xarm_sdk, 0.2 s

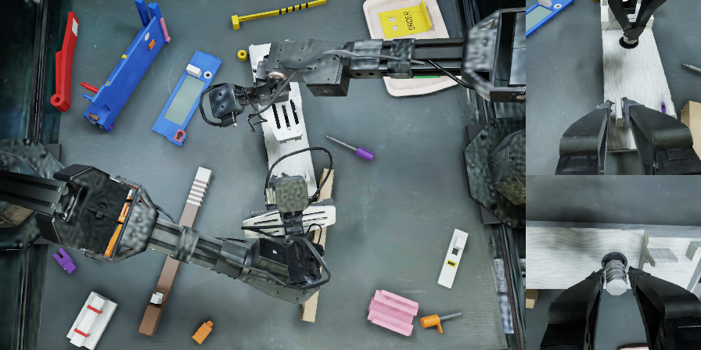R 118 -34 47, 1 -1 -100, 99 17 1, 20. L 0 -26 41, 86 10 -49, 11 -99 1, 7. Camera -199 8 874, 24 0 -97, -4 -100 -1
right.set_servo_cartesian([117.6, -34.3, 47.0, 179.4, 0.5, 99.7])
right.set_gripper_position(278)
left.set_servo_cartesian([-0.4, -25.7, 40.6, 179.2, -60.3, 7.2])
left.set_gripper_position(93)

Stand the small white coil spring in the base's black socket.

right.set_servo_cartesian([118.2, -34.8, 44.1, 179.3, -0.2, 100.8])
right.set_gripper_position(0)
left.set_servo_cartesian([-0.4, -25.7, 40.6, 179.3, -60.3, 7.3])
left.set_gripper_position(0)
